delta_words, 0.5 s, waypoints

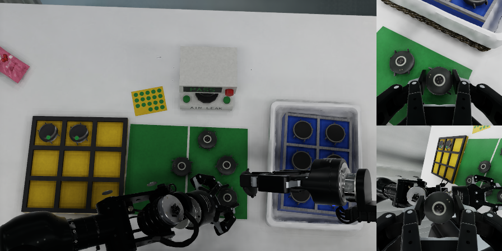R 113 820 143, -85 52 12, 53 82 23, 46. L 95 1077 148, 58 76 29, 44 1 -90, 46. Camera 1101, 0 96 28, 100 0 0

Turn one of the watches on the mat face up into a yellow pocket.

R right 4 up 30 away 1 tipnear 3 cw 5 tipleft 4 close 19 L left 1 down 5 near 2 tipaway 0 close 18
